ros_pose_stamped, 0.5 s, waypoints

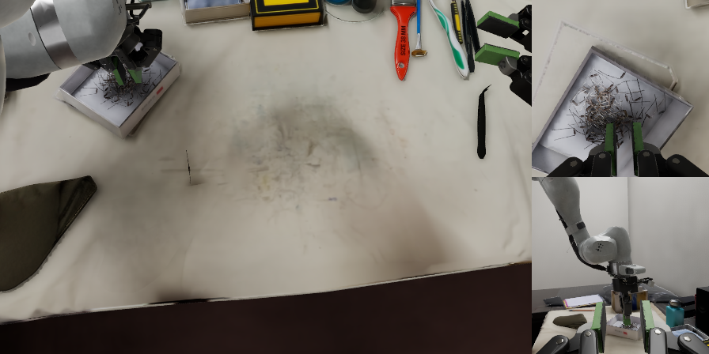R 410 -260 247, 16 95 28, 99 -17 0, 35. L 491 169 41, 7 -11 -99, -1 -99 11, 17. Camera -10 -3 841, 39 -2 -92, 0 -100 2
right_pose: {position: {x: 0.4104, y: -0.2602, z: 0.2469}, orientation: {x: -0.460, y: -0.388, z: -0.611, w: 0.514}}
right_gripper: {position: 0.0353}
left_pose: {position: {x: 0.4912, y: 0.1691, z: 0.0411}, orientation: {x: 0.998, y: -0.001, z: 0.036, w: 0.056}}
left_gripper: {position: 0.0165}

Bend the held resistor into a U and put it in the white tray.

right_pose: {position: {x: 0.4104, y: -0.2602, z: 0.2469}, orientation: {x: -0.460, y: -0.388, z: -0.611, w: 0.515}}
right_gripper: {position: 0.0350}
left_pose: {position: {x: 0.4676, y: 0.1544, z: 0.0741}, orientation: {x: 0.999, y: 0.011, z: -0.012, w: 0.045}}
left_gripper: {position: 0.0436}
